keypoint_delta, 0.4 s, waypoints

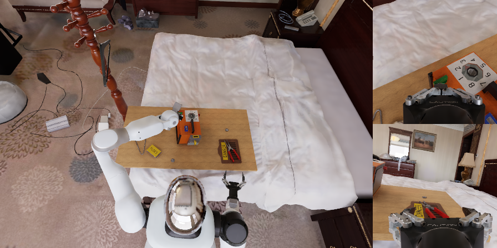R 335 1200 410, 20 9 98, 97 -16 -18, 101. L -27 1099 781, 16 75 64, 90 16 -40, 0. Camera 1411, 2 84 54, 100 -2 0

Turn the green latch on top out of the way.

L501498524500500498500501498
